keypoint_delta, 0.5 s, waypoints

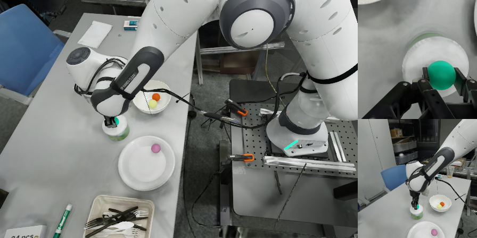R -267 734 424, 1 100 -2, 26 -2 -97, 38. Camera 776, 0 86 51, 100 0 0

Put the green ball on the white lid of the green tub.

R500500501509500465489501538
